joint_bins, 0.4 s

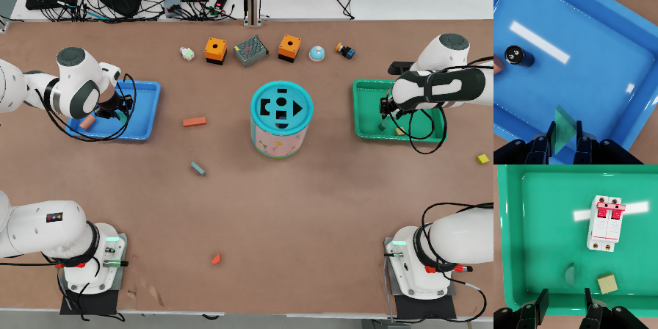R joints 8 2 -3 -146 2 149 6, 447 -486 96, 0 0 -100, -4 -100 0, 47. L joints 10 4 -16 -150 13 158 -44, 458 491 80, 10 5 -99, 45 -89 0, 27. Camera -98 3 1024, 36 2 -93, 1 -100 -2

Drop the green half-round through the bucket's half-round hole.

129 134 128 119 123 154 147 136 122 113 120 133 110 109 139 0
